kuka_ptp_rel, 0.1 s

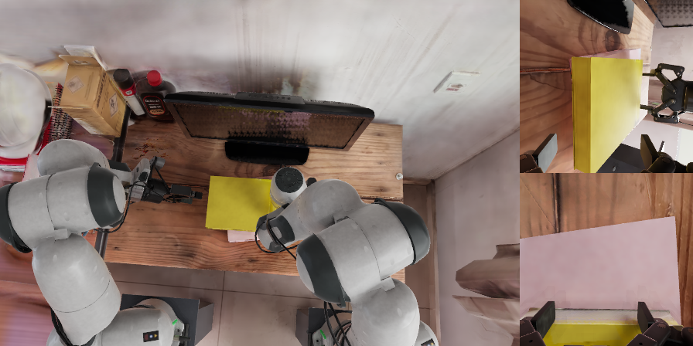R joints 24 27 2 -146 -6 173 121, 385 -78 72, 0 0 -100, -100 -1 0, 89. L joints 11 35 5 -136 -69 112 79, 381 194 113, -3 -88 -48, 1 -48 88, 89. Camera 135 -24 1401, 26 2 -97, 7 -100 0

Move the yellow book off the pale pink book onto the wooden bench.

R: PTP_REL {A1 0.07, A2 0.03, A3 -0.02, A4 0.03, A5 0.11, A6 0.00, A7 -0.07}
R: GRIP(88.7)
L: PTP_REL {A1 -0.01, A2 0.64, A3 -0.36, A4 0.29, A5 -0.73, A6 0.01, A7 0.49}
L: GRIP(89.2)
